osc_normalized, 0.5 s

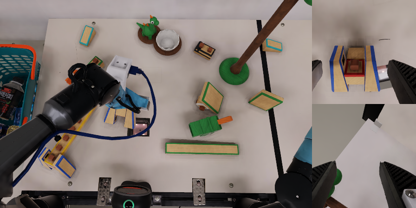R 280 -390 338, 82 -52 23, -14 -57 -81, 59. L 303 80 70, 17 -4 -99, -23 -97 0, 93. Camera 117 -22 690, 28 1 -96, 1 -100 0

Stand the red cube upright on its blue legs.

[0.000, 0.000, 0.000, 0.000, 0.000, 0.000, -0.29, 0.004, -0.003, -0.043, 0.000, 0.000, 0.000, -0.91]
